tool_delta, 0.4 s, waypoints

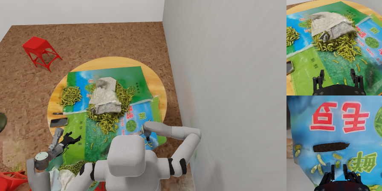R 36 1265 359, -2 100 1, -22 -2 98, 22. L -483 1059 314, 31 59 75, 93 -2 -36, 70. Camera 1302, 0 85 52, 100 0 0

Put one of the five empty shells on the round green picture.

R497499504499500500499
